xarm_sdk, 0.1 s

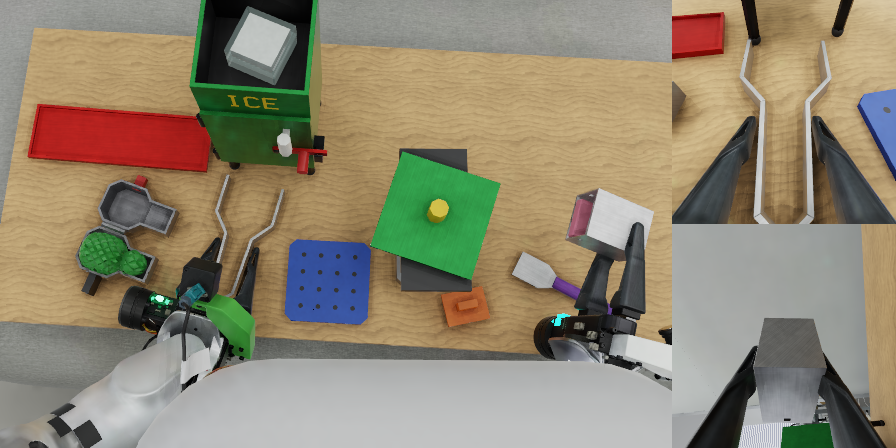R 273 -230 170, 96 -27 2, 8 23 -97, 34. L 285 132 52, 89 -24 -40, -25 -97 1, 40. Camera 131 24 811, 24 0 -97, 1 -100 0
right.set_servo_cartesian([273.5, -229.6, 170.4, -88.9, 14.3, -105.2])
right.set_gripper_position(699)
left.set_servo_cartesian([284.6, 132.5, 51.6, 178.5, -66.5, -13.3])
left.set_gripper_position(827)

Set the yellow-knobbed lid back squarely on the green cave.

right.set_servo_cartesian([273.4, -229.7, 170.3, -88.9, 14.3, -105.2])
right.set_gripper_position(0)
left.set_servo_cartesian([279.0, 132.9, 74.4, 178.4, -66.6, -13.5])
left.set_gripper_position(846)
